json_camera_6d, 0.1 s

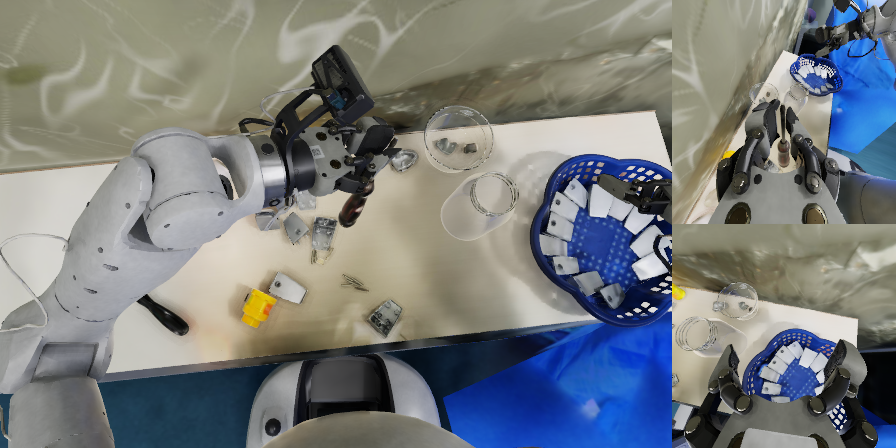R 447 -89 603, -23 -63 74, 96 -29 5, 121. L 64 -92 498, 87 -24 43, 41 84 -36, 7. Camera 797, 0 -22 -97
{"right": {"position": [0.447, -0.089, 0.603], "rotation": [-0.179, -0.721, -0.670, 0.956, -0.287, 0.054], "gripper": 0.121}, "left": {"position": [0.064, -0.092, 0.498], "rotation": [0.276, -0.486, -0.829, 0.409, 0.840, -0.356], "gripper": 0.007}}

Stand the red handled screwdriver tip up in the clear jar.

{"right": {"position": [0.447, -0.089, 0.603], "rotation": [-0.179, -0.721, -0.670, 0.956, -0.287, 0.053], "gripper": 0.121}, "left": {"position": [0.128, -0.100, 0.472], "rotation": [0.178, -0.415, -0.892, 0.335, 0.878, -0.342], "gripper": 0.000}}
